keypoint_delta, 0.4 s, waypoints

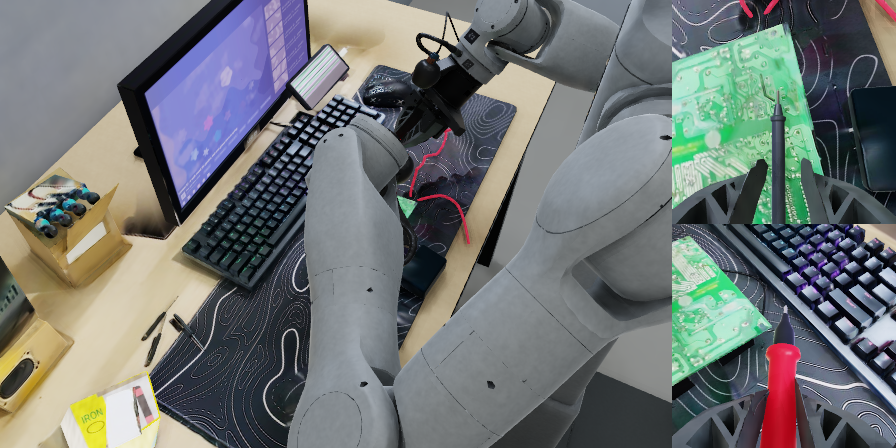R 96 752 767, -62 74 -25, -37 0 93, 18. L 61 766 604, 15 91 38, 74 15 -66, 24. Camera 852, 0 78 62, 100 0 0

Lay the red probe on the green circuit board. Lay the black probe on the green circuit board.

R465502459505500500514500465 L469451442502501498495499504
